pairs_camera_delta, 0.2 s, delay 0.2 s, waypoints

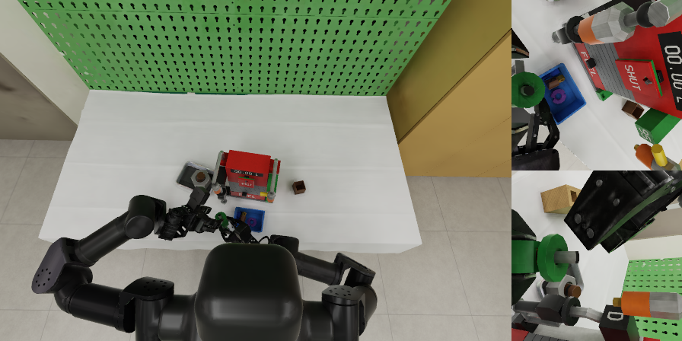R -131 210 1053, -71 -43 56, 68 -63 38, 28. L -155 174 986, 50 5 86, 72 53 -45, 64. Camera 1249, 2 -42 -91

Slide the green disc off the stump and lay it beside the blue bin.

R: position x=+0 y=-1 z=+0 rotation rx=+0.2 ry=+0.2 rz=+0.1 grip=-28 | L: position x=+12 y=+0 z=+20 rotation rx=+0.0 ry=+0.8 rz=-0.3 grip=+1
